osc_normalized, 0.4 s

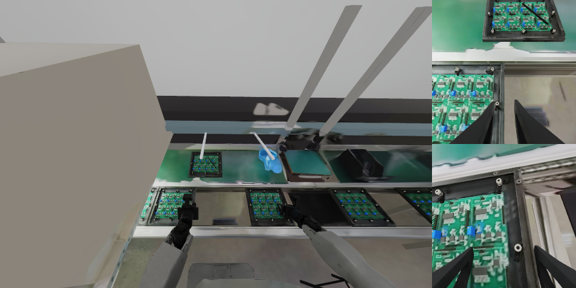R 439 -391 1, 72 7 -70, -6 -98 -16, 70. L 419 189 104, 81 0 -58, 0 -100 0, 25. Base. Camera 159 58 827, 72 -1 -70, 0 -100 1

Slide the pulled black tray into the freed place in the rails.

[-0.006, 0.296, -0.007, 0.020, -0.002, 0.022, -0.54, 0.000, 0.000, 0.000, 0.000, 0.000, 0.000, 0.41, 0.000, 0.000, 0.000]
